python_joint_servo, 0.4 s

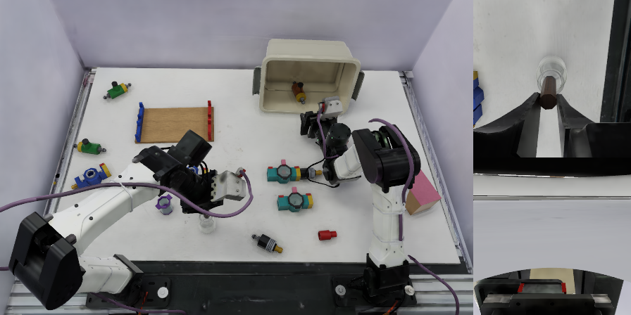R joints 10 129 51 75 -1 -1, 529 -202 57, 98 20 -5, -20 98 0, 52. L joints -38 74 57 -53 23 47, 178 114 131, 1 -49 -87, -100 -2 0, 15. Camera -184 49 954, 52 -1 -85, -1 -100 1
right.servo_j([0.182, 2.257, 0.894, 1.304, -0.014, -0.009])
right.gripper.move(0.052)
left.servo_j([-0.662, 1.289, 0.994, -0.929, 0.396, 0.812])
left.gripper.move(0.015)

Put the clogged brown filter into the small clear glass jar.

left.servo_j([-0.658, 1.296, 0.945, -0.867, 0.400, 0.816])
left.gripper.move(0.000)
